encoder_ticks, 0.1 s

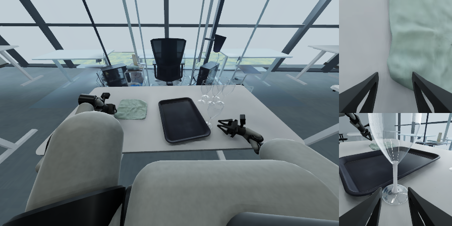R joints 27 40 24 -104 39 -11 -79, 437 -268 60, 46 89 -3, 89 -46 0, 39. L joints -9 43 15 -94 23 65 -25, 562 475 52, 55 1 -83, 2 -100 0, 51. Torso joints 593. Base. Camera 65 59 547, 69 -1 -72, -1 -100 0
2359,2499,2326,864,2487,1920,1144,39,1943,2539,2216,981,2314,2785,1769,51,593,0,0,2048

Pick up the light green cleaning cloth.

2355,2494,2307,858,2475,1920,1167,40,1935,2532,2198,1023,2297,2747,1765,52,593,0,0,2048
